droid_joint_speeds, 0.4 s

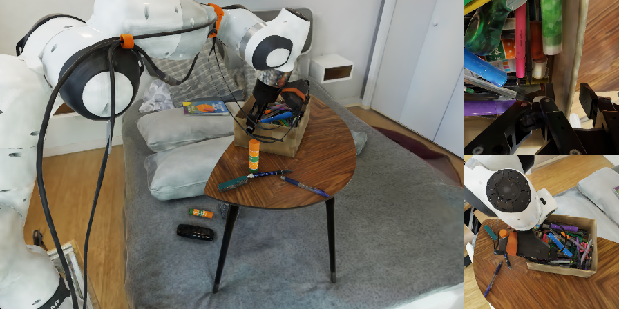R joints -15 29 22 -81 7 101 -117, 654 87 84, -16 26 -95, -85 -53 0, 29. Camera 146 -535 557, 46 67 -58, 81 -58 -2

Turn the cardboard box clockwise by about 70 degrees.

[0.01, 0.00, -0.01, 0.00, 0.00, 0.00, -0.01, 1.00]
